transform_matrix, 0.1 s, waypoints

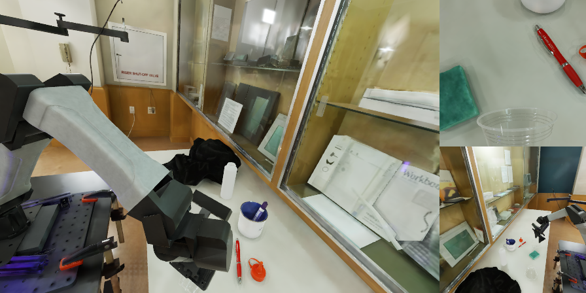R 386 -224 91, 49 34 -80, 55 -84 -3, 74. Camera 283 -463 527, 43 80 -41, 90 -42 13
matrix: 0.681 0.547 0.487 0.386 0.426 -0.837 0.345 -0.224 0.596 -0.027 -0.802 0.091; gripper: 0.074

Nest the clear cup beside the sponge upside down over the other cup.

matrix: 0.433 0.588 0.683 0.375 0.357 -0.808 0.469 -0.231 0.828 0.040 -0.560 0.093
